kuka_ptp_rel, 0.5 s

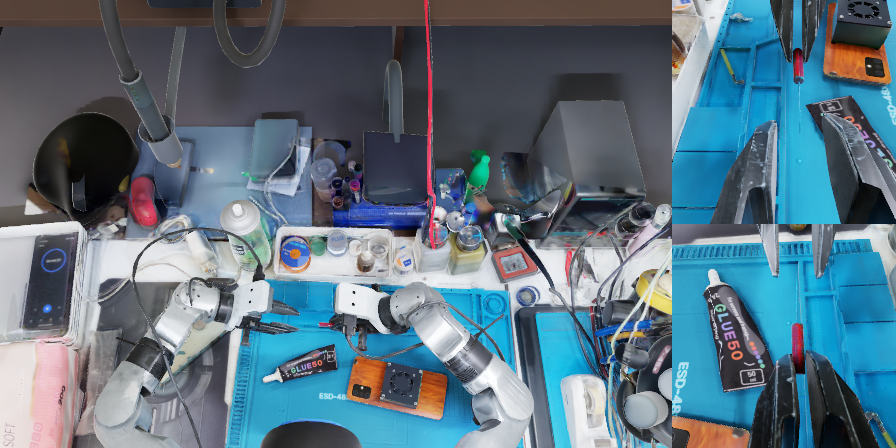R joints -61 -46 37 -5 39 45 57, 294 -7 72, 1 78 -63, 100 -5 -5, 6. L joints -68 67 -65 13 -61 2 -68, 298 63 74, -5 -90 -43, -100 3 4, 22. Camera -8 -34 1043, 45 3 -89, 2 -100 -2

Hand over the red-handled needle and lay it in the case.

R: PTP_REL {A1 -0.43, A2 0.10, A3 0.39, A4 0.45, A5 -0.18, A6 -0.18, A7 0.45}
R: GRIP(0.0)
L: PTP_REL {A1 0.04, A2 -0.29, A3 0.23, A4 0.57, A5 0.34, A6 -0.26, A7 -0.49}
L: GRIP(20.5)
